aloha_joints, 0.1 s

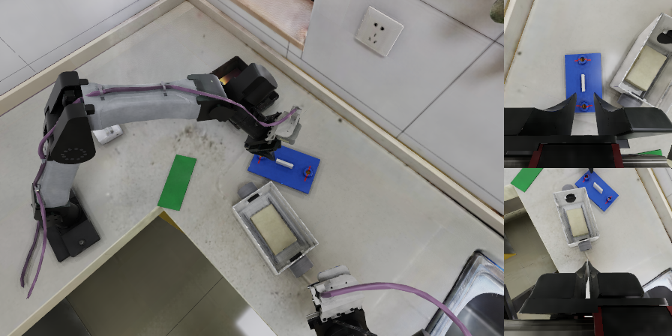R joints 1 93 80 -50 -44 -62, 371 -210 184, 33 70 -64, 94 -33 12, 2. L joints -15 130 109 -30 33 37, 524 93 95, 37 -67 -65, -89 -46 -3, 36. Camera 284 -114 725, 24 30 -92, 79 -61 0
[-0.258, 2.267, 1.897, -0.517, 0.578, 0.637, 0.41, 0.009, 1.620, 1.404, -0.867, -0.764, -1.074, 0.02]

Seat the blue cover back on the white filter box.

[-0.234, 2.273, 1.889, -0.499, 0.596, 0.604, 0.40, 0.009, 1.620, 1.404, -0.867, -0.764, -1.074, 0.00]
